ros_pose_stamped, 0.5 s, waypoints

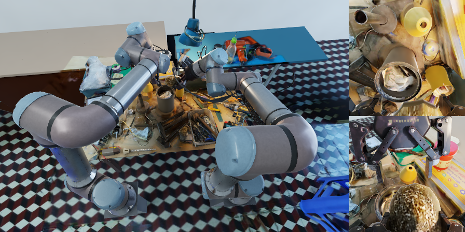R 538 -31 249, 27 57 -78, 90 -44 -1, 73. L 559 45 252, -11 -32 -94, 94 -33 0, 87. Camera -118 30 1006, 50 -3 -86, -8 -100 -1
right_pose: {position: {x: 0.5376, y: -0.0313, z: 0.2490}, orientation: {x: -0.800, y: -0.499, z: -0.280, w: 0.179}}
right_gripper: {position: 0.0733}
left_pose: {position: {x: 0.5592, y: 0.0447, z: 0.2518}, orientation: {x: 0.804, y: 0.569, z: -0.141, w: 0.100}}
left_gripper: {position: 0.0875}

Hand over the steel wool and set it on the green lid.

right_pose: {position: {x: 0.5345, y: -0.0162, z: 0.2577}, orientation: {x: -0.774, y: -0.538, z: -0.270, w: 0.193}}
right_gripper: {position: 0.0516}
left_pose: {position: {x: 0.5529, y: 0.0274, z: 0.2471}, orientation: {x: 0.804, y: 0.569, z: -0.142, w: 0.098}}
left_gripper: {position: 0.0876}
